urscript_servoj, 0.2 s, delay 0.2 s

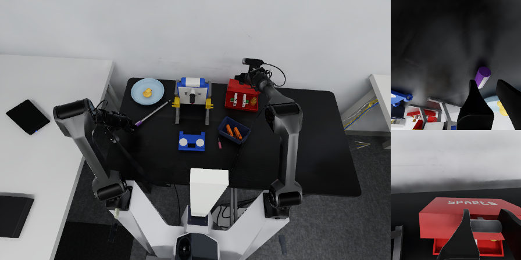R joints 10 135 -106 -19 29 29, 591 -229 149, 63 -6 -78, -9 -100 0, 40. L joints 23 121 -50 -69 31 -53, 358 340 44, 36 -35 -86, 69 72 -1, 33. Camera -150 14 988, 46 1 -89, 5 -100 2
servoj([0.1750, 2.3536, -1.8438, -0.3365, 0.5088, 0.5071]) # right
rq_move(153) # right
servoj([0.4094, 2.1144, -0.8747, -1.2007, 0.5367, -0.9223]) # left
rq_move(171) # left

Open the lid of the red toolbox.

servoj([0.1621, 2.4837, -2.0755, -0.2989, 0.5609, 0.4440]) # right
rq_move(160) # right
rq_move(167) # left
